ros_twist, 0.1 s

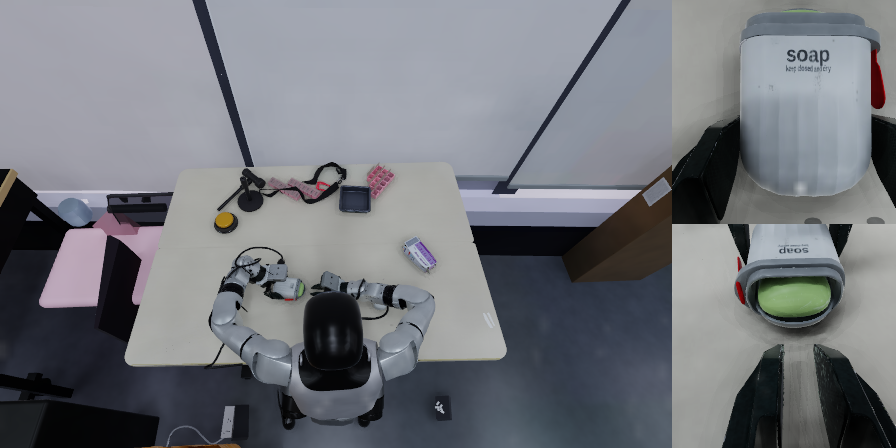R 266 55 25, 19 88 -43, 98 -21 -2, 17. L 286 153 23, -12 -59 -80, -99 17 3, 67. Camera -159 8 1133, 52 -3 -85, -6 -100 0

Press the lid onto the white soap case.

right_twist: {linear: {x: -0.001, y: 0.006, z: -0.002}, angular: {x: 0.00, y: 0.00, z: 0.00}}
right_gripper: {position: 0.017}
left_twist: {linear: {x: 0.000, y: 0.000, z: 0.000}, angular: {x: 0.00, y: 0.00, z: 0.00}}
left_gripper: {position: 0.026}
